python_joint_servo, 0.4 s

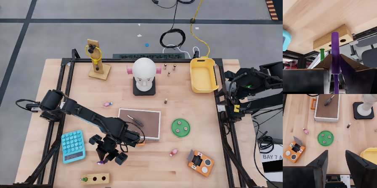R joints 3 43 73 -87 1 3, -4 -321 290, 0 54 -84, 100 -1 -1, 30. L joints -19 118 86 -68 43 -71, -231 166 108, -61 34 -72, -55 -83 7, 13. Camera -308 -17 1031, 40 2 -91, 1 -100 -1
right.servo_j([0.046, 0.757, 1.272, -1.521, 0.022, 0.054])
right.gripper.move(0.030)
left.servo_j([-0.332, 2.061, 1.508, -1.178, 0.754, -1.233])
left.gripper.move(0.013)

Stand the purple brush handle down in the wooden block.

left.servo_j([-0.400, 2.173, 1.607, -1.199, 0.858, -1.279])
left.gripper.move(0.000)
